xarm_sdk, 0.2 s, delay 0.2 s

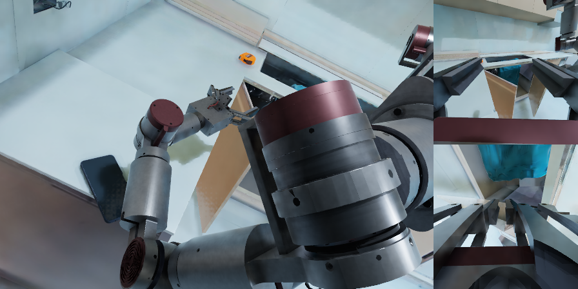R -76 -434 -94, 4 -77 -64, 4 -64 77, 11. L 318 -28 156, 0 -100 -2, -100 0 2, 81. Camera 42 669 621, 28 -69 -66, -70 -62 35
right.set_servo_cartesian([-75.9, -434.3, -93.6, 129.5, 0.1, 3.4])
right.set_gripper_position(116)
left.set_servo_cartesian([317.5, -27.9, 156.0, 141.9, -88.2, -52.0])
left.set_gripper_position(838)

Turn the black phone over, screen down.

right.set_servo_cartesian([-65.7, -431.5, -47.6, 129.4, -0.2, 3.1])
right.set_gripper_position(645)
left.set_gripper_position(850)
